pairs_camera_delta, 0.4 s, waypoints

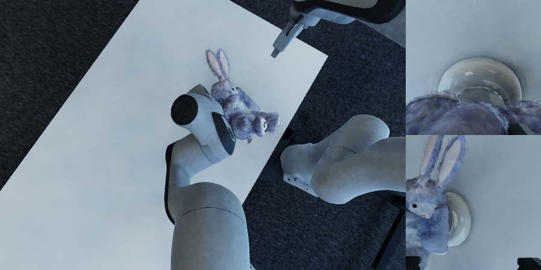R 249 -280 766, -33 53 78, 53 -58 62, 76. L 56 -61 790, 35 -2 94, -50 -85 17, 44. Camera 918, 1 -14 -99

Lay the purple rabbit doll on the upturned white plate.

R: position x=+0 y=+0 z=+0 grip=+1 | L: position x=+0 y=+2 z=+12 rotation rx=+0.0 ry=+0.0 rz=-0.1 grip=-44
